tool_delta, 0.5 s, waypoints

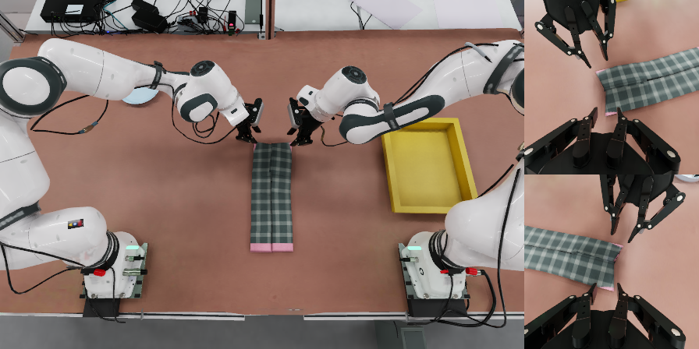R 106 961 510, -41 91 -8, -20 0 98, 44. L -31 959 520, 41 91 -12, -29 0 -96, 44. Camera 1038, -1 93 36, 100 1 0

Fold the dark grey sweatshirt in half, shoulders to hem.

R501508527501500500499 L496498526500500499499
